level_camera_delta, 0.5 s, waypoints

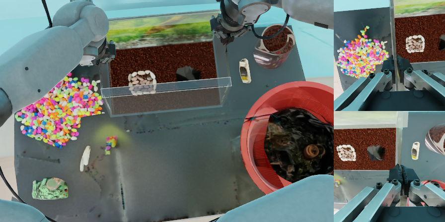R 139 1135 450, -2 100 -4, 99 3 10, 5. L -159 1142 401, -1 100 9, 100 0 9, 5. Camera 1338, 0 97 24, 100 0 0

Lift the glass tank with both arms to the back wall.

R502503500500501497550 L502501500500500500550
